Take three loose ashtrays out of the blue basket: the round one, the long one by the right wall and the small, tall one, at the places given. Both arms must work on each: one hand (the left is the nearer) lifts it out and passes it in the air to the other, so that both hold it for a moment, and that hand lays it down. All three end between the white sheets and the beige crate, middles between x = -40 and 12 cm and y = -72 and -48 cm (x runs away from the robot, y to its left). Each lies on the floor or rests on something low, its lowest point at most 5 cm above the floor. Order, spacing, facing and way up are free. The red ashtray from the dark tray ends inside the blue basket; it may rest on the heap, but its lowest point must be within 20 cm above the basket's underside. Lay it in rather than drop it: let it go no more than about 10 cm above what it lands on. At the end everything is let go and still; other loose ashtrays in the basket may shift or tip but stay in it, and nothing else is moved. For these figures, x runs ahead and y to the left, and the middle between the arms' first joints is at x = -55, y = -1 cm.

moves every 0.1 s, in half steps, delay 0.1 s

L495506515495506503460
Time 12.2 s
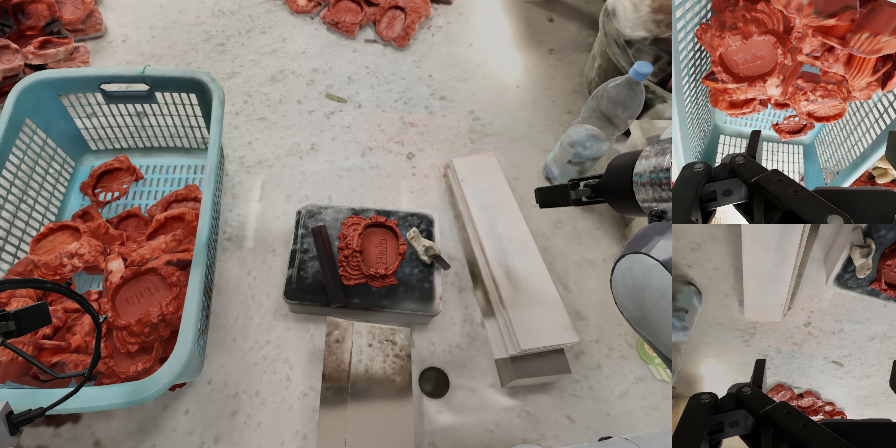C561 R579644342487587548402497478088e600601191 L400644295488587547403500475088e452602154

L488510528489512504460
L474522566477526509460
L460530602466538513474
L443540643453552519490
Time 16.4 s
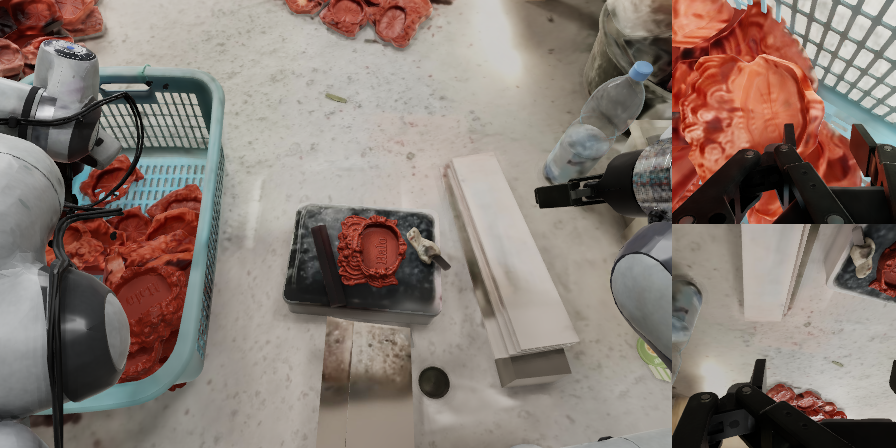C561 R579644342487587548402497478088e600601191 L366701364458586471448503585044e428603274

L479540485506498501500
L482532488506498501500
L484528490508498502500
L488520491508496502500
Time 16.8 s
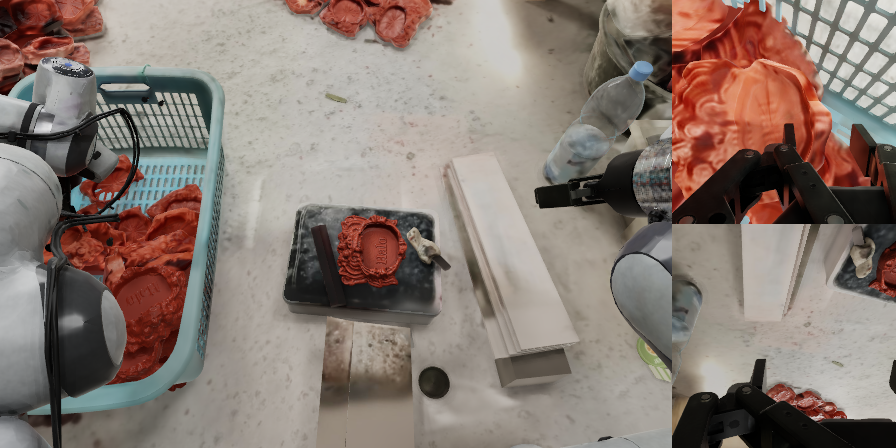C561 R579644342487587548402497478088e600601191 L363707362458586471448503585044e426604275

L489514494508496502500
L493508494508496502500
L493506496508496502500
L495506497508496502500
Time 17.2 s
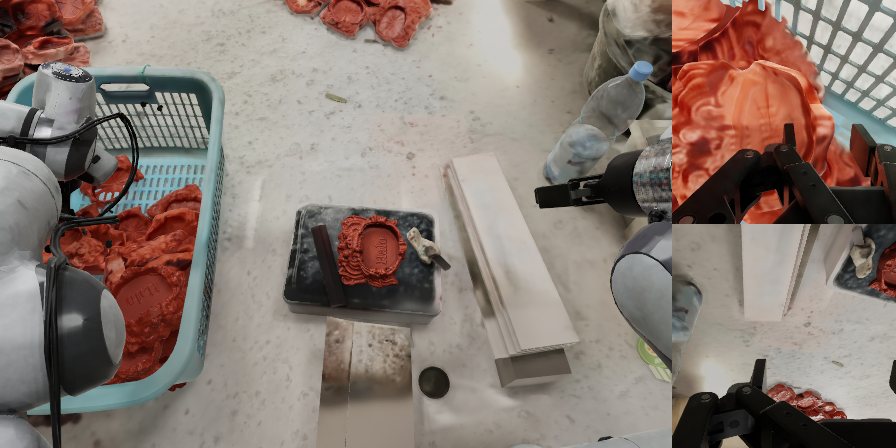C561 R579644342487587548402497478088e600601191 L363708361458586471448503585044e426604275

L495506497508496502500
L495506497508496502500
L495506497508496502500
L495506497508496502500
L495504495
L497500493
L499496494
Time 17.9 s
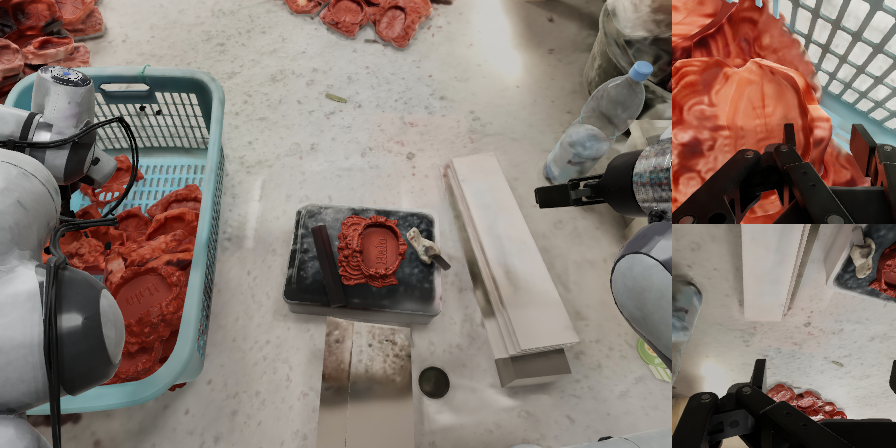C561 R579644342487587548402497478088e600601191 L362709361458586473447501584044e426604275

L503492495
L505492495
L505492497
L505494497
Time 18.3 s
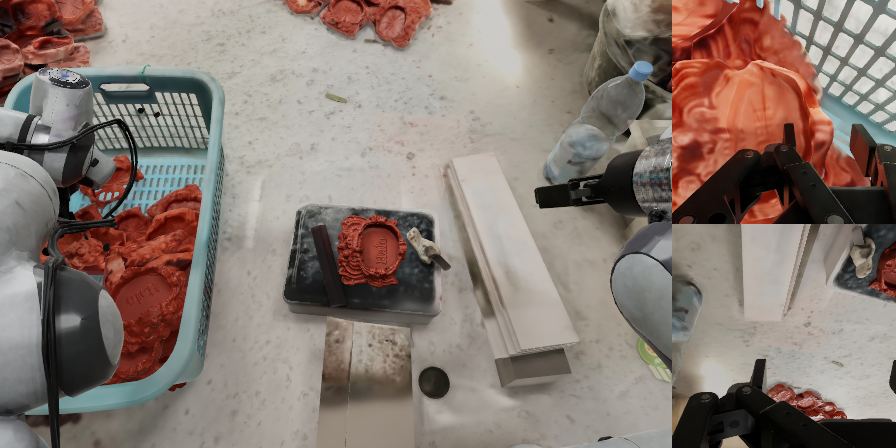C561 R579644342487587548402497478088e600601191 L362709361458587473446500584044e426604274

L502496498
L502496498
L502496498
L502496498
L502496498
L504496499
L504496499
L504498499
hold
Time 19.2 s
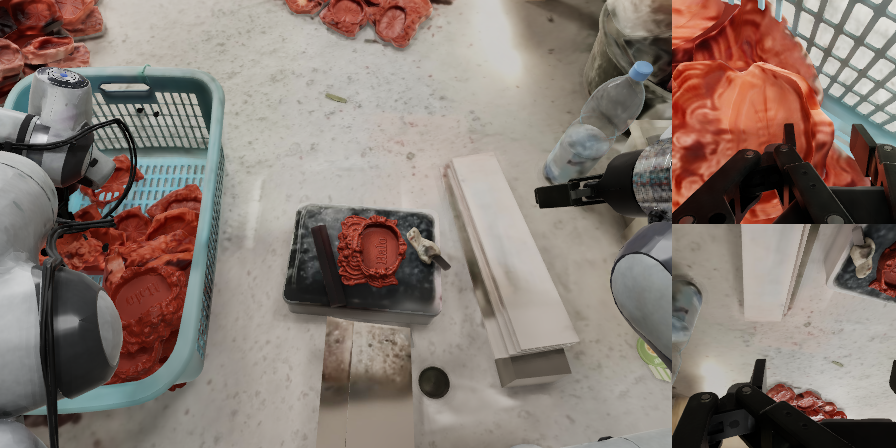C561 R579644342487587548402497478088e600601191 L362709361458587473446500584044e426603274

hold
hold
hold
hold
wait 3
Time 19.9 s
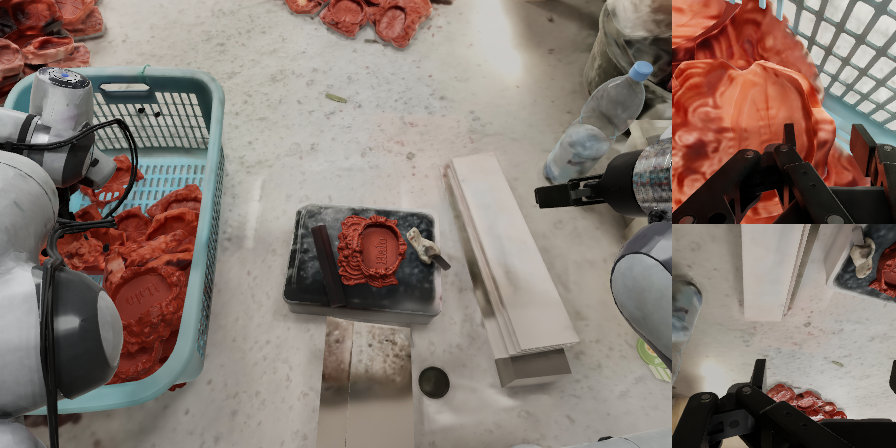C561 R579644342487587548402497478088e600601191 L362709361458587473446500584044e426603274

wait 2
R500500500500500500486 L500500500498500500460
R500500500500500500486 L498500500498500500460
R500500500500500500487 L500500500498500500460
L500500500498500500474
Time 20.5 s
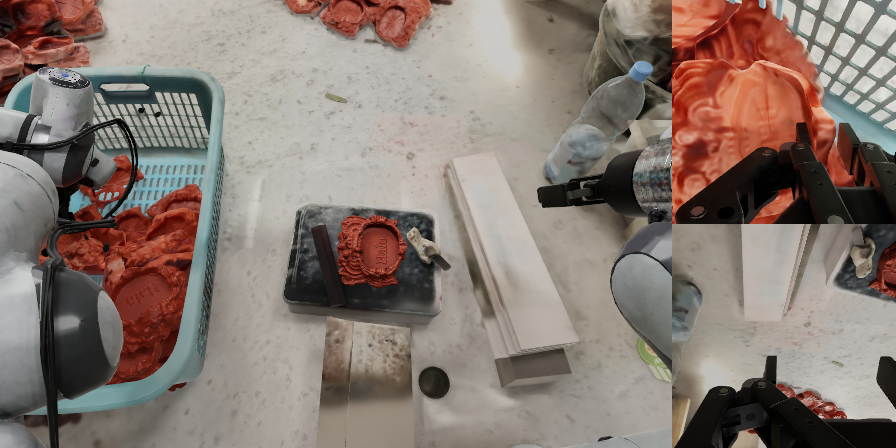C561 R579644342487587548402497478074e600601191 L362709361458587473446500584022e426603274

L500500500498500500482
L498500500498500500482
L498500500498500500482
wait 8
L500484502
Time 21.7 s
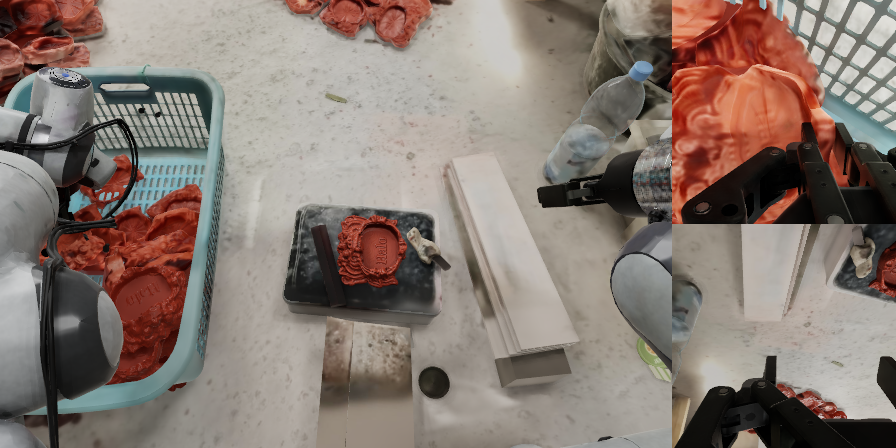C561 R579644342487587548402497478074e600601191 L362709360458587473446500584018e426603274

L501466506
L503442507
L505420507
L516400493
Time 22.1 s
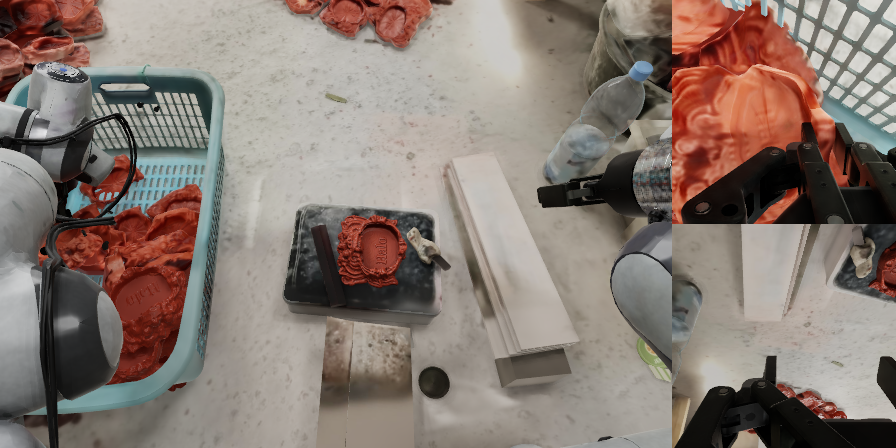C561 R579644342487587548402497478074e600601191 L362705361458586472446500584018e426602273

L523386478
L538364457
L548346439
L567346428
